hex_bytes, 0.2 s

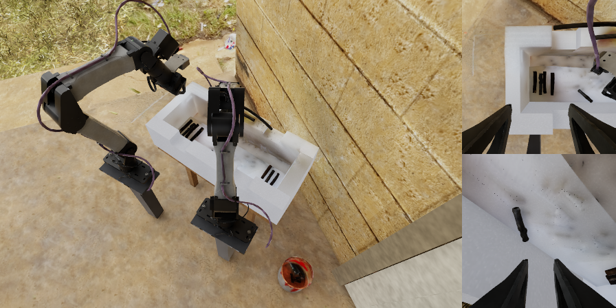R -27 918 605, -13 96 -23, 98 15 10, 27. L -197 733 726, 24 91 35, 82 0 -58, 60. Camera 1401, 0 85 52, 100 0 0

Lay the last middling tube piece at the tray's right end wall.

87E75B82B81879F751AEE800800800800800800544
